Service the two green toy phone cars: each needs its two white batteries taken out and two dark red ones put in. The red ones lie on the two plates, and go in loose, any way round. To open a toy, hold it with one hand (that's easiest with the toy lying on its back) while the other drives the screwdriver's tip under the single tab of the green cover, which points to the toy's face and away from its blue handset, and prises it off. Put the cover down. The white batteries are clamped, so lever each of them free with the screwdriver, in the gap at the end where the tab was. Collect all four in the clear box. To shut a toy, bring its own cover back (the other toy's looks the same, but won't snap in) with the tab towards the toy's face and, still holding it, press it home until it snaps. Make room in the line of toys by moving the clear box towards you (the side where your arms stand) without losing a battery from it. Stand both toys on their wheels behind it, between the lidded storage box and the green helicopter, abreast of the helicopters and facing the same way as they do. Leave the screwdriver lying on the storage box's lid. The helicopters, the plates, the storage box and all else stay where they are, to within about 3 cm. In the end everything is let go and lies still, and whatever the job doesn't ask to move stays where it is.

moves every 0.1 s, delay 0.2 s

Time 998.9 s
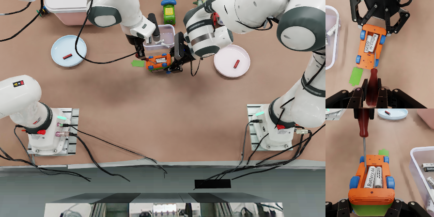C574 R499747381427569502502500600061e585604339 L474723377509599488522486403023e359610365

R499500498 L508494512505497501490
R498500498 L508494512505497501490
R498500498 L508494512505497501490
R499500498 L507495512505497501490
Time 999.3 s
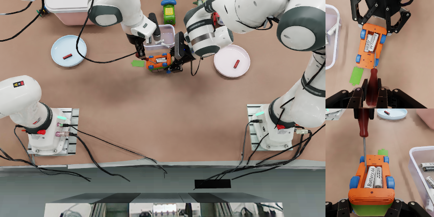C574 R499747381427569502502500600061e585604339 L474723378509599488522486404023e360610365

R499500498 L505496510504498501490
R499500498 L502497507503499501490
R499500498 L500499504
R499500498 L498501501
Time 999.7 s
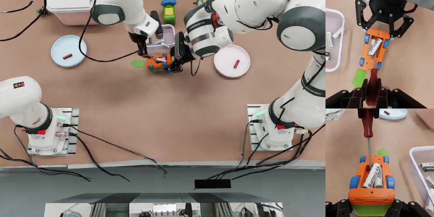C574 R499747381427569502502500600061e585604339 L476721380508599491524489404023e362609364

R499500498 L498502499
R499500498 L498502500
R499500498 L498502500
R499500498 L498502500
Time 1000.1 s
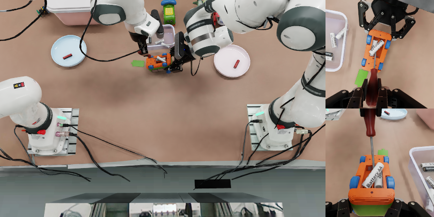C574 R499747381427569502502500600061e585604339 L476721381508599492525491404023e363608362

R499500498 L498502500
R499500498 L498502500
L498502500
L499501500
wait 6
L500499498
L499499496
L498497495
L496495494
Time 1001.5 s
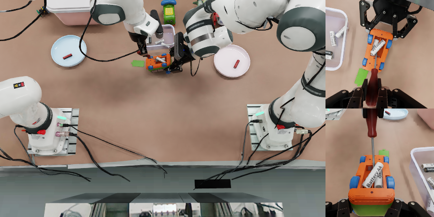C574 R498747381427569502502500600061e585604339 L475721381507599492525490404023e362609363

L495492494
R501500502 L494489494
R502500502 L491485494
R502500502 L488483493
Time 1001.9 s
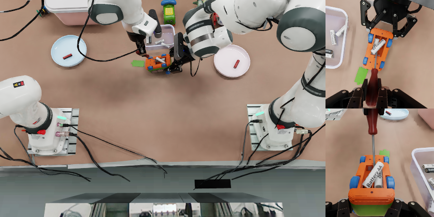C574 R498747380427569501501500600061e585604339 L474720381508599492525490404023e360608362

R502500502 L487484493
R502500502 L488485492
R502500502 L492491491
R501500502 L496495490
